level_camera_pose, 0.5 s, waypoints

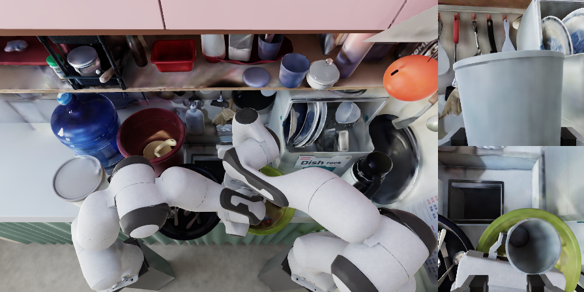R 102 892 468, 7 100 1, 100 -7 0, 31. L 137 1014 476, 25 0 97, 96 10 -25, 64. Camera 1233, 0 86 51, 100 0 0
R525723367507600501600493500031 L534753369525500597596510475064

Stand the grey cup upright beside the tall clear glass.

R527741371509600499600491500032 L534753369526500597596509475060
